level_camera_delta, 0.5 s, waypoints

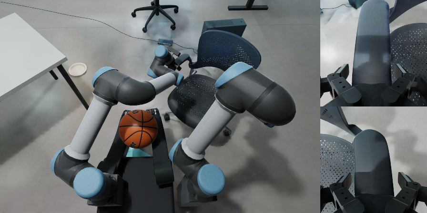R 565 985 654, 23 93 30, 79 0 -62, 85. L 107 996 944, 35 85 40, 75 0 -66, 85. Camera 1622, 0 86 51, 100 0 0

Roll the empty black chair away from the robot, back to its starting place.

R490491498501499500500 L492499509500500500500
